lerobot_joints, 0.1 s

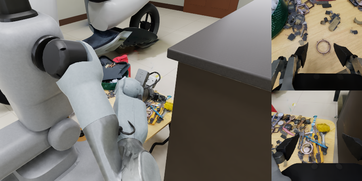R joints -80 38 17 137 62 -30 40, 423 -214 157, 81 12 -58, 13 -99 -2, 92. L joints 73 -41 5 -133 -51 41 -34, 331 99 54, 58 -30 -75, -46 -89 0, 59. Camera -276 -670 752, 63 53 -56, 64 -77 0
{"right_j1.pos": -80.2, "right_j2.pos": 37.8, "right_j3.pos": 17.4, "right_j4.pos": 136.8, "right_j5.pos": 61.5, "right_j6.pos": -30.5, "right_j7.pos": 40.3, "right_grip.pos": 100, "left_j1.pos": 72.9, "left_j2.pos": -41.2, "left_j3.pos": 5.2, "left_j4.pos": -132.8, "left_j5.pos": -51.2, "left_j6.pos": 40.6, "left_j7.pos": -34.0, "left_grip.pos": 64}

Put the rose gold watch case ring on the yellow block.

{"right_j1.pos": -80.2, "right_j2.pos": 37.8, "right_j3.pos": 17.4, "right_j4.pos": 136.8, "right_j5.pos": 61.5, "right_j6.pos": -30.5, "right_j7.pos": 40.3, "right_grip.pos": 100, "left_j1.pos": 70.1, "left_j2.pos": -41.2, "left_j3.pos": 8.1, "left_j4.pos": -132.2, "left_j5.pos": -52.7, "left_j6.pos": 41.0, "left_j7.pos": -35.7, "left_grip.pos": 63}
